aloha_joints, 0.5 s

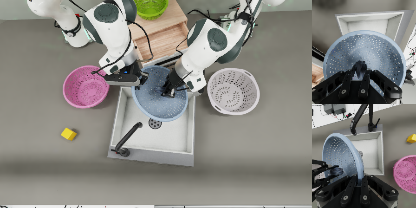R joints 59 12 -19 -104 3 128 49, 499 -82 301, 17 11 -98, -13 -98 -14, 12. L joints -53 17 15 -105 -33 136 -98, 511 35 275, 5 -43 -90, 98 -15 12, 35. Camera 843 23 1026, -34 -3 -94, 1 100 -4
[-0.930, 0.302, 0.268, -1.824, -0.569, 2.371, -1.714, 0.40, 1.026, 0.216, -0.326, -1.819, 0.046, 2.229, 0.853, 0.13]

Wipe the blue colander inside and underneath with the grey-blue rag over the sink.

[-0.913, 0.353, 0.245, -1.806, -0.627, 2.425, -1.654, 0.00, 1.020, 0.204, -0.320, -1.831, 0.046, 2.231, 0.854, 0.00]
